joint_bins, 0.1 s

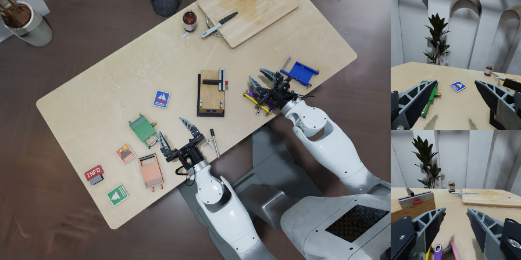R joints -108 -87 87 -105 1 7 3, 475 -163 86, 97 11 -20, 12 -99 0, 42. L joints 111 -92 -91 -105 -8 -1 -1, 471 204 110, 100 2 -8, 3 -99 16, 79. Camera 304 207 903, 14 -9 -99, -52 -85 0

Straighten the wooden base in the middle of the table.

133 134 126 122 128 148 136 131 128 128 128 128 128 128 128 255
